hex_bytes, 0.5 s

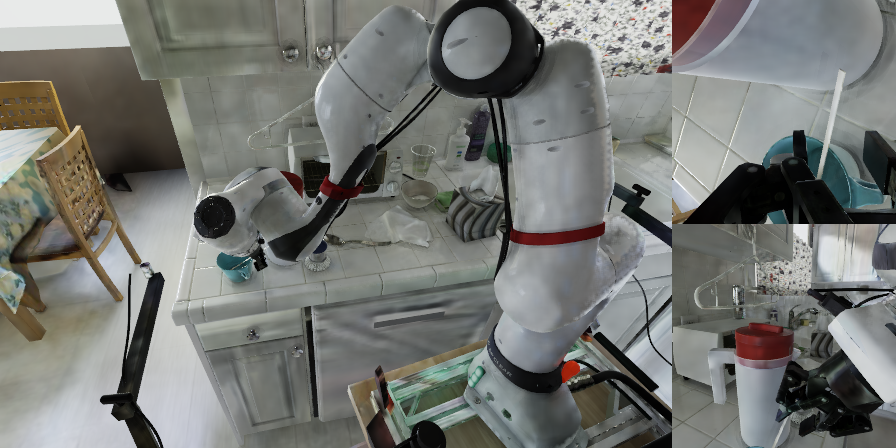R -198 604 649, -2 78 63, 49 56 -67, 37. Camera 925, 0 63 78, 100 0 0

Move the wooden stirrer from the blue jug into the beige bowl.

7ED81A9107FC8038148CD
